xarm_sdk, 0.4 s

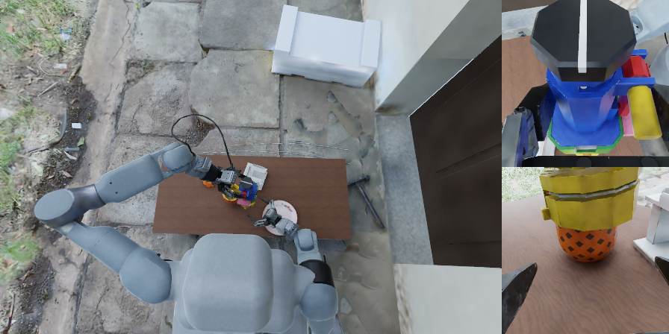R 301 -34 223, 53 80 -29, 83 -56 -2, 100. L 309 -14 520, -20 -78 -59, -97 24 1, 65. Camera 70 -38 1529, 31 1 -95, 3 -100 0
right.set_servo_cartesian([301.5, -34.1, 223.0, -176.9, -73.4, 52.9])
right.set_gripper_position(840)
left.set_servo_cartesian([308.6, -13.6, 520.2, 179.3, -53.8, -103.4])
left.set_gripper_position(547)

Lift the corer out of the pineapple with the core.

right.set_servo_cartesian([278.0, -78.7, 235.8, -178.4, -71.6, 54.5])
right.set_gripper_position(850)
left.set_servo_cartesian([287.9, -45.8, 517.7, 179.3, -53.1, -103.9])
left.set_gripper_position(454)
